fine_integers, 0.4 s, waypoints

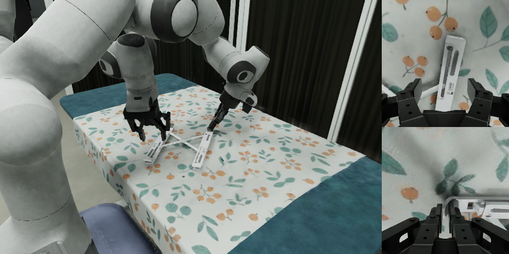R 625 -23 33, -32 34 -88, -73 -68 0, 8. L 351 -45 78, 16 9 -98, -78 63 -7, 58. Camera 16 -750 528, 50 73 -47, 82 -57 0
62454,-2275,3325,-26354,11489,6591,844,35076,-4505,7834,-12814,26600,166,5791

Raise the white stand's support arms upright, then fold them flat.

62397,-2247,3320,-26360,11476,6608,0,34005,-4614,3151,-10690,27386,1218,5807
